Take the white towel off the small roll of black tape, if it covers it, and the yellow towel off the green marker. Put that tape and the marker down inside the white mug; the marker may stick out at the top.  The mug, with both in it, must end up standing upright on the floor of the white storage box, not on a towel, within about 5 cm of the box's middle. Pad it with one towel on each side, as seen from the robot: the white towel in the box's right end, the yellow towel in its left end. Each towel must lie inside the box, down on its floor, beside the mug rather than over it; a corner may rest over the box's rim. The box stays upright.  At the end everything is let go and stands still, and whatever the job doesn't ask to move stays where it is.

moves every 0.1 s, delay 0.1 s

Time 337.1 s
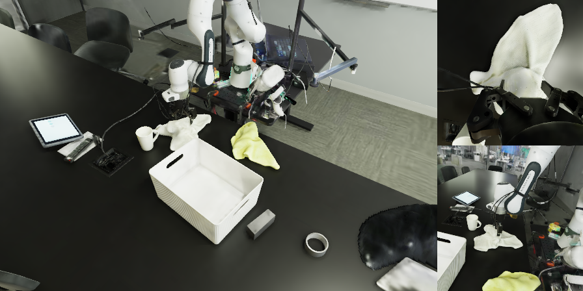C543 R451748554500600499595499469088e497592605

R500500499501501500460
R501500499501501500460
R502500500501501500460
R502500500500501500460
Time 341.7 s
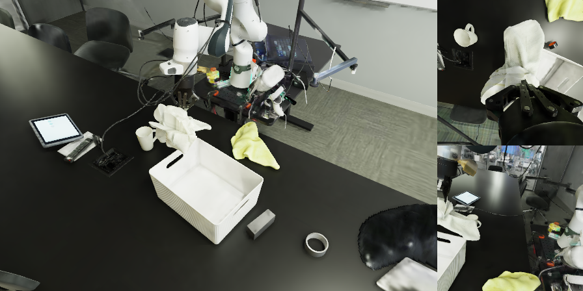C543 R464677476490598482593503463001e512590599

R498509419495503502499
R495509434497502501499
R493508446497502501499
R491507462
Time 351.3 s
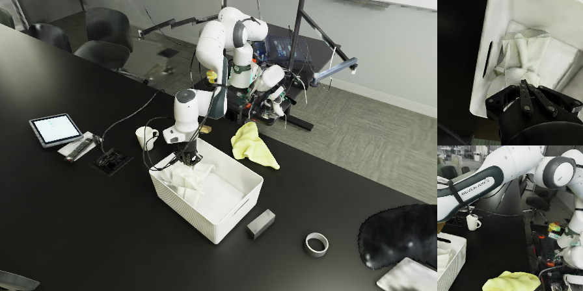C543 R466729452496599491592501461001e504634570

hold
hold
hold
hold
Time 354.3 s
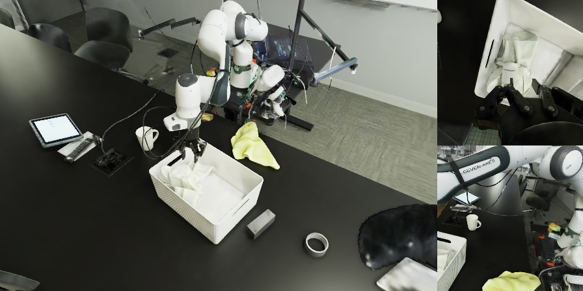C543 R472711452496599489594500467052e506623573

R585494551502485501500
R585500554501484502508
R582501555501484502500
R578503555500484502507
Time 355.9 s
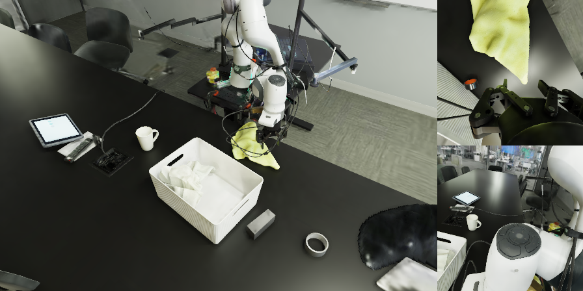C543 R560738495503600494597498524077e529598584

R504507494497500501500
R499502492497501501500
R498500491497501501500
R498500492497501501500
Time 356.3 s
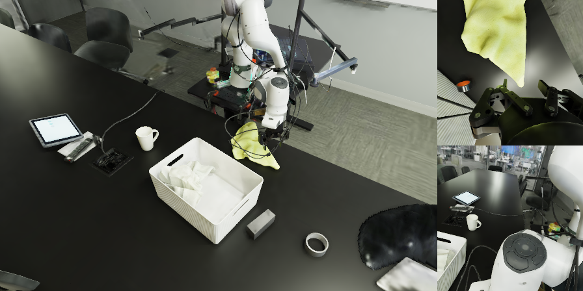C543 R563741496504600494597498525077e530600582

R499500492497501501500
R500500493
R501500495
R501500497
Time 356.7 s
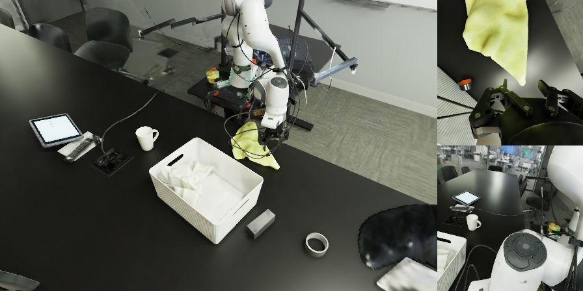C543 R562741495503600492597499525077e530600582

R501500498
R500500498
hold
hold
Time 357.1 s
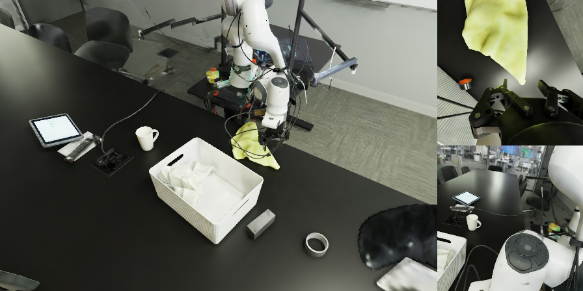C543 R562741494503600492597499524077e530600582

hold
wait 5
R502510495502499501500
R505519489504498501500
R508536483507498502500
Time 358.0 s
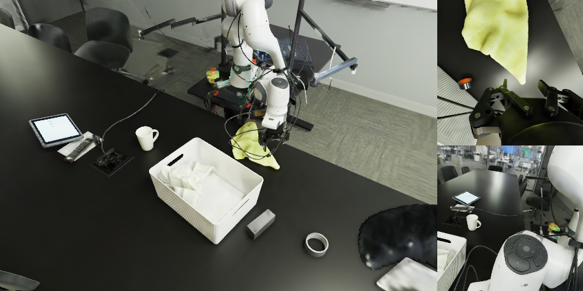C543 R563742494503600492597499524077e531601581

R510550477508497502500
R509555480507497502500
R506556484505497501500
R503546490503498501500
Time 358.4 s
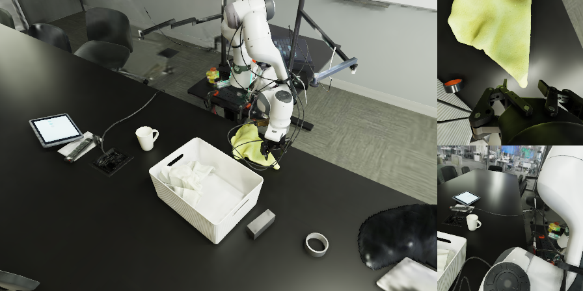C543 R565754489501600498597500526077e532611574

R500535493
R500519494
R500507494
R500501496
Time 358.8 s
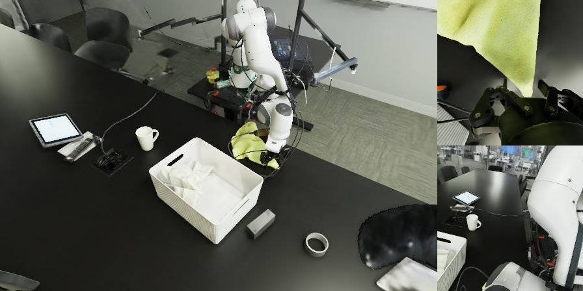C543 R565765488500600500596500526077e533620568

R500498497
hold
hold
hold
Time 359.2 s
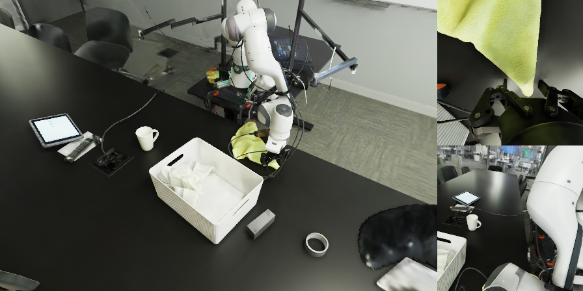C543 R566765487500600500597500526077e534621568

R499500501501499500460
R499500501501499500460
R500500501501499500460
R500500501501500500460
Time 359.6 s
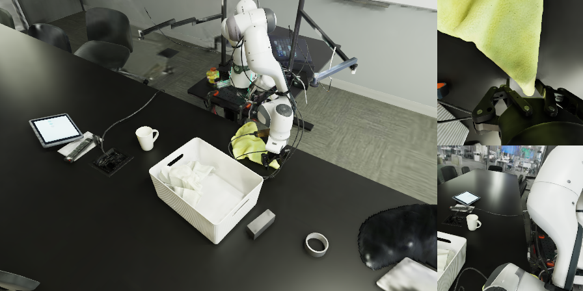C543 R565765487500600500596500527060e534621568

R500500502501500500460
R499502503501501500460
R499502503501501499460
R499502503501501499460
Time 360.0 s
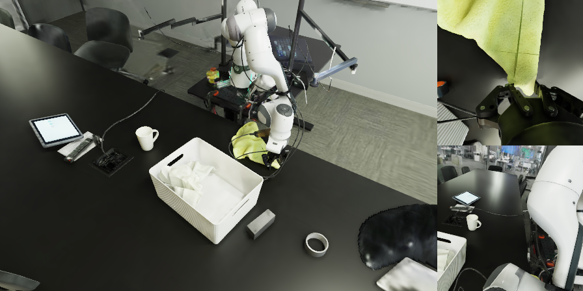C543 R566764487500600500596500528047e534621568

R499502503
R499502503
R499502503
R499501503
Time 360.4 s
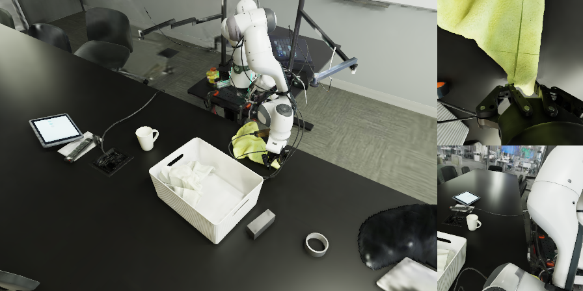C543 R566764487500600500596500527047e534621568

R499501503
R499501502
R499501502
R499501502
R500501502
R500501502
R500501502
R500501502
R500501502
R500501502
R500501502
R498487506499499500490
R496473510497499500490
R493448518495499500490
R491423523492499500490
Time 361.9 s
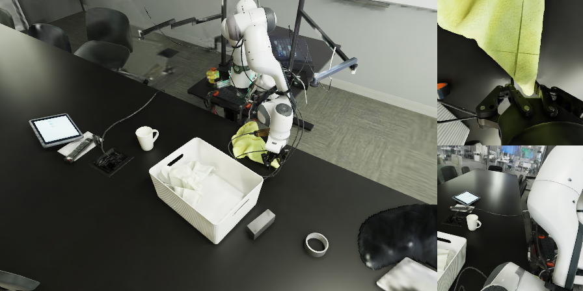C543 R565763488500600500596500527047e533619570

R490406529490499501490
R490399535489500501490
R490400541490500502490
R491405544490500503490
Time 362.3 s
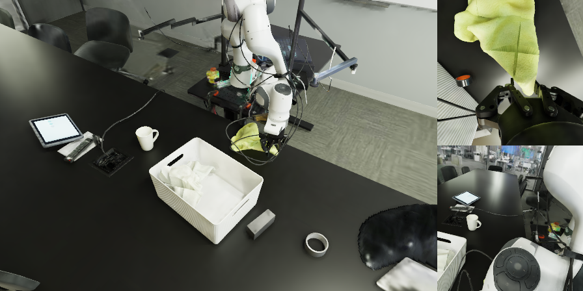C543 R562742492499600493596503528047e532602581

R491410545491500504490
R491414545491500505490
R488419541492500505490
R485422536493500505490
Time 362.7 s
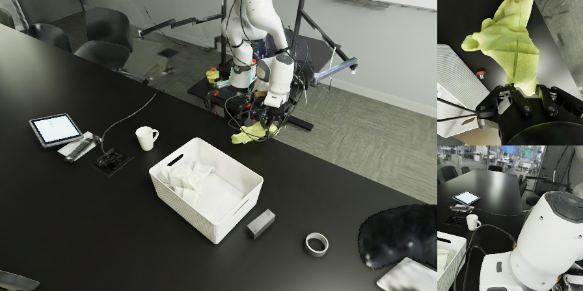C543 R560718501496599485596508527047e533585600

R482428525494499504490
R480433516495499504490
R479440508496499503490
R480445502497499503490
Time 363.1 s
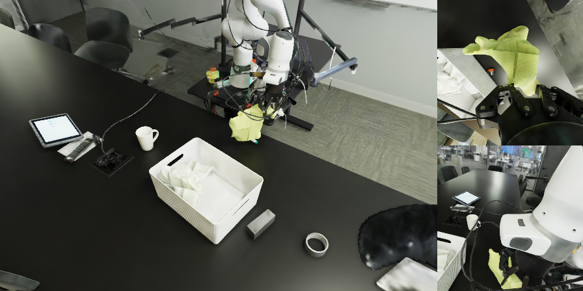C543 R555698506492598481596512527047e536577618

R480448499498499503490
R481448495498499502490
R481447492498499502490
R481446490497499502490
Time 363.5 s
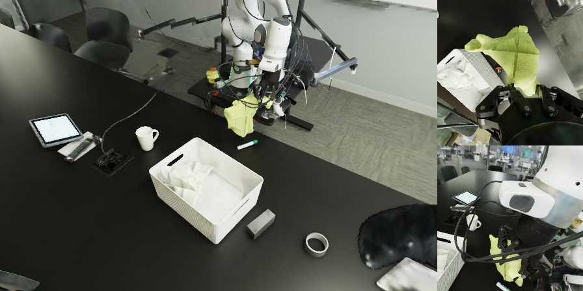C543 R548685506490598481595515526047e537575626

R484451491498499502490
R487457492
R492470494
R496480496
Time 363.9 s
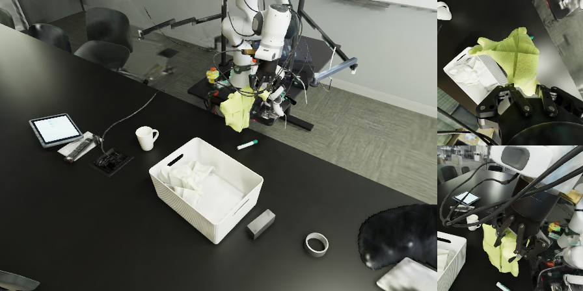C543 R543674504489597481595516527047e537574630

R499488498
R500491498
R500491498
R501491498
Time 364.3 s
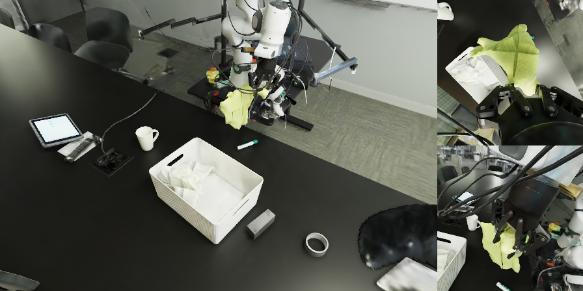C543 R542672504489598481595516527047e537574631

R500491498
R500493499
R500495500
R501498501
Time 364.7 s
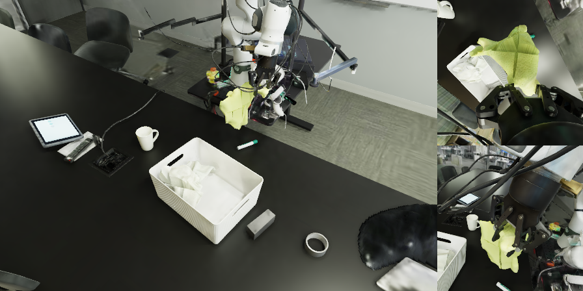C543 R542670503489597479595517527046e537574631

hold
R501502501
R501502501
hold
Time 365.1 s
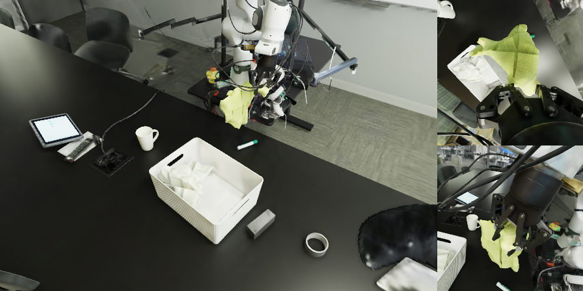C543 R543669503489597479595517527046e538574632

hold
hold
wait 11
R494495493497507498490
R488491487496514497490
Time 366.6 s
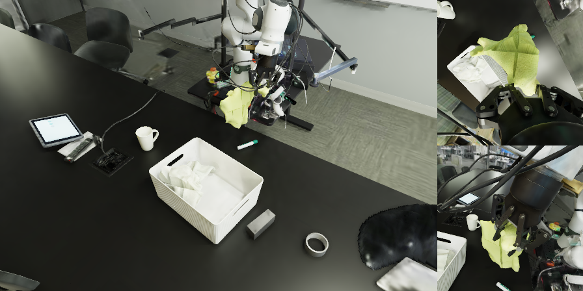C543 R543670504489597480595517527046e538574632

R478483476493526494490
R471476466490534492490
R467472459489540491490
R465472454488543490490
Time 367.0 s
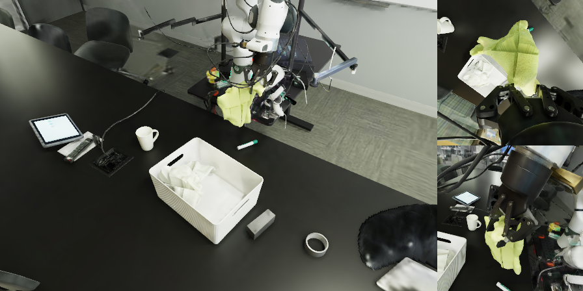C543 R536665499488596476599512500046e537574631

R464473452488544489490
R462474451489544490490
R460475450489545490490
R459476450489545491490
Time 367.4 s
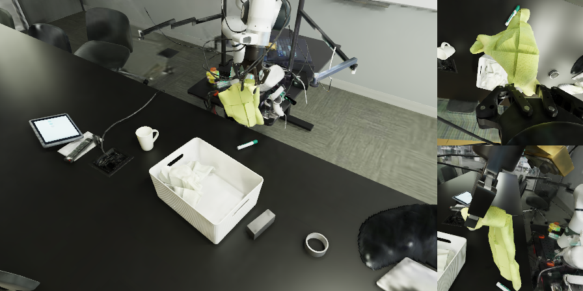C543 R526656488487595470590498456046e534575626

R458480451490545491490
R458483451490545491490
R457487452491545491490
R456489451491546490490
